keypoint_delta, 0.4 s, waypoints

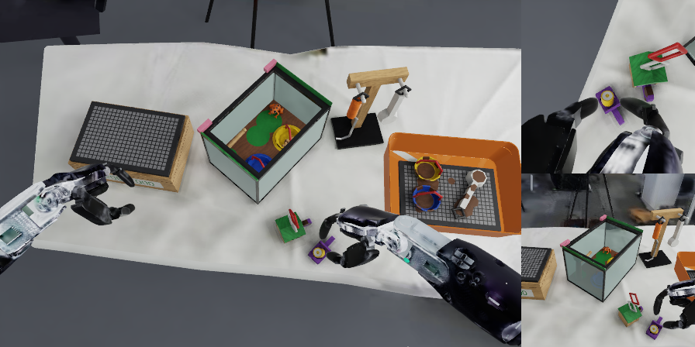R 117 708 140, -51 85 -13, -25 0 97, 26, tips 20 2 148, 13 50 146, 0 30 93, -13 21 91, -33 33 92. L -230 661 221, 76 64 11, -15 0 99, 34, tips 19 9 148, 29 64 138, 28 31 78, 40 30 74, 52 31 72. Camera 770, 0 93 37, 100 0 0

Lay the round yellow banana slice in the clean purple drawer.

R442517487597534515588534526t500500500i500499500 L500500500499500505500500496t500500500i500500500
